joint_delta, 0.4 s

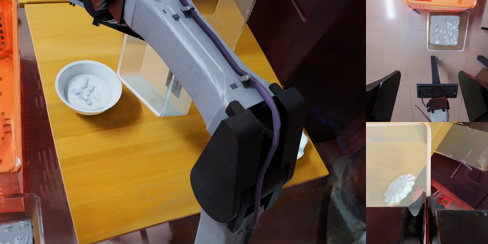R joints 16 108 106 -57 40 -50, 444 -238 246, 54 -51 -66, 57 -35 74, 3. L joints 11 85 110 -88 5 10, 270 274 310, 47 -1 -88, -1 -100 0, 87. Camera -6 7 704, 43 -40 -81, -30 -91 29

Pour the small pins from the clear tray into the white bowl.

R353356344612259552497
